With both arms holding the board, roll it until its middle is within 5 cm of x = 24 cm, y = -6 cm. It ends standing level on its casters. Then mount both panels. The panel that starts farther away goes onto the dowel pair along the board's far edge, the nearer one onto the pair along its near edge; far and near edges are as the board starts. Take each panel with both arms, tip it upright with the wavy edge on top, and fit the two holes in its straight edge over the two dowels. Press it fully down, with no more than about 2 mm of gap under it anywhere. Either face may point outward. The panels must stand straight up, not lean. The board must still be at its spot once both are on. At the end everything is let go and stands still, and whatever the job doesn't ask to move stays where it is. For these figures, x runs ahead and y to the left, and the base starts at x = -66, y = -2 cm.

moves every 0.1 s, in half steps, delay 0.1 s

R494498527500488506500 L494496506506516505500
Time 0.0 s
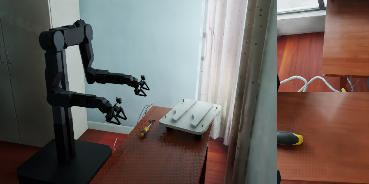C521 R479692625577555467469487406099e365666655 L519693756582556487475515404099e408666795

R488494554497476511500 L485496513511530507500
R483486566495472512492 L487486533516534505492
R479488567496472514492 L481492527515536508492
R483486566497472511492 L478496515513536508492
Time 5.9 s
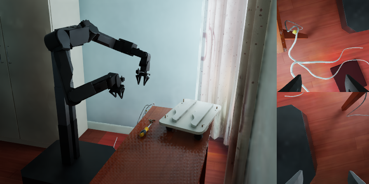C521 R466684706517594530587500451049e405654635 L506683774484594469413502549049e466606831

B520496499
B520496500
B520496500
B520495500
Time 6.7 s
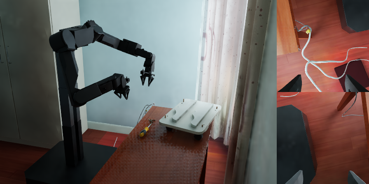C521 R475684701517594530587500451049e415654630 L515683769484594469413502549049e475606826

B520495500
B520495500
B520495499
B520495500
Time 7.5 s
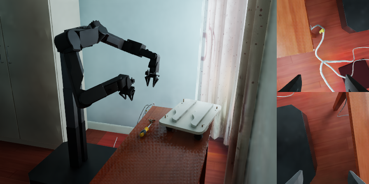C521 R484684696517594530587500451049e424654625 L524683764484594469413502549049e484606821

B520495500
B520495500
B520495500
B520495500
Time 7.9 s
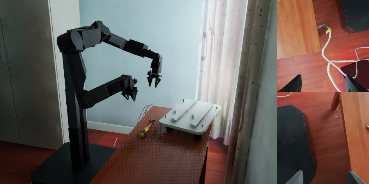C521 R489684694517594530587500451049e428654623 L528683762484594469413502549049e489606819

B520495500
B520495500
B520495499
B520495499
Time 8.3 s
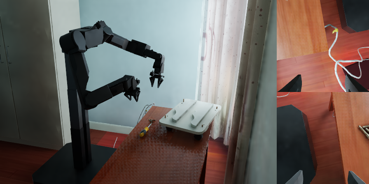C521 R493684692517594530587500451049e433654620 L533683759484594469413502549049e494606816

B520496500
B520496500
B521496500
B521495500
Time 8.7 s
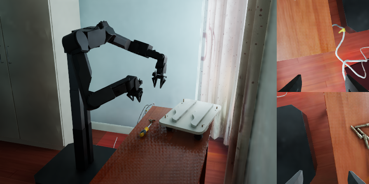C521 R498684689517594530587500451049e437654618 L537683757484594469413502549049e498606814

B521495500
B520495499
B520495499
B520495500
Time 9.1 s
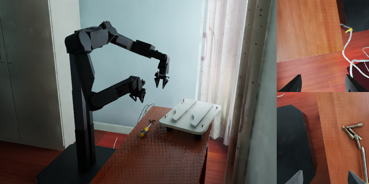C521 R503684687517594530587500451049e442654616 L542683755484594469413502549049e503606812

B520495500
B520495500
B520495500
B520495500
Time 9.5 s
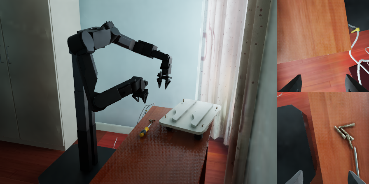C521 R507684684517594530587500451049e446654613 L547683752484594469413502549049e507606809

B520495500
B520496500
B520496500
B520496499
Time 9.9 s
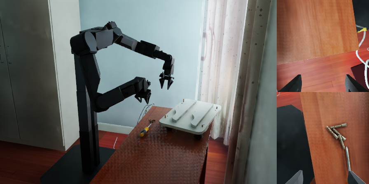C521 R512684682517594530587500451049e451654611 L551683750484594469413502549049e512606807

B520495499
B520495500
B520495500
B520495500
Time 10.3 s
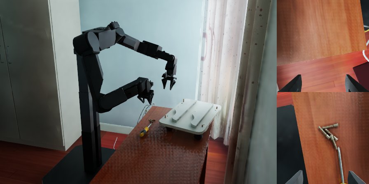C521 R516684680517594530587500451049e455654608 L556683747484594469413502550049e517606804

B520495500
B520495500
B520495499
B520495500
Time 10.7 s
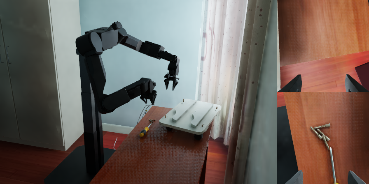C521 R521684677517594530587500451049e460654606 L560683745484594469413502550049e521606802

B520495500
B520496500
B520496500
B520496499
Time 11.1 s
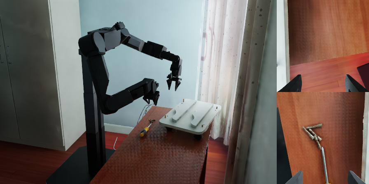C521 R525684675517594530587500451049e464654604 L565683742484594469413502550049e526606799

B520495499
B520495500
B520495500
B520495500
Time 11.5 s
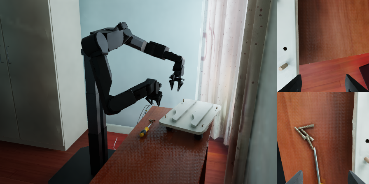C521 R530684672517594530587500451049e469654601 L569683740484594469413502550049e530606797

B520495500
B520495500
B520495499
B520495499
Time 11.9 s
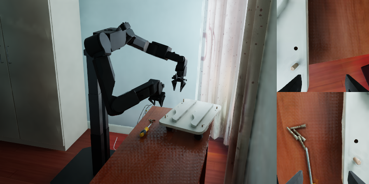C521 R534684670517594530587500451049e473654599 L574683738484594469413502550049e535606795

B520496500
B520496500
B520496500
B521495500
